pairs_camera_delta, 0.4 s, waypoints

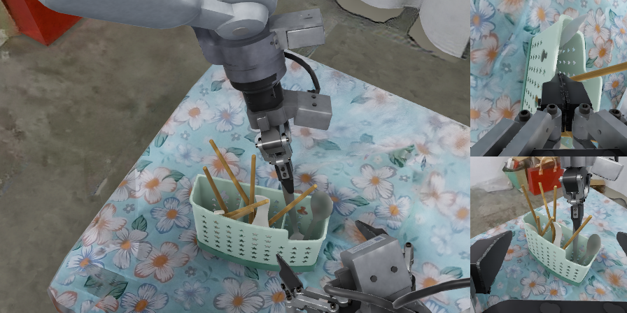R 88 89 630, -37 -46 81, 91 -34 22, 95. L 76 43 820, 27 79 54, -5 58 -82, 3. Camera 868, 0 -56 -83

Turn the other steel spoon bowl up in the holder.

R: position x=+2 y=-3 z=-2 rotation rx=-0.1 ry=-0.9 rz=+0.0 | L: position x=-27 y=-84 z=-109 rotation rx=+4.3 ry=+15.6 rz=+4.2 grip=-3
